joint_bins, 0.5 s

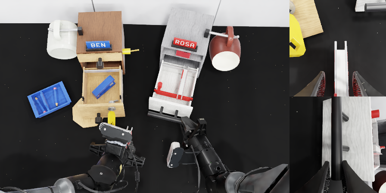R joints 42 99 -16 28 -57 -82, 302 -133 51, 86 30 -40, 46 -13 88, 13. L joints -65 94 -43 68 33 -102, 246 41 48, 61 -19 -77, -30 -95 -1, 33. Camera 22 -14 884, 40 -1 -92, -2 -100 0

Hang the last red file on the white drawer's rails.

128 128 128 128 128 128 0 129 127 129 128 127 127 0
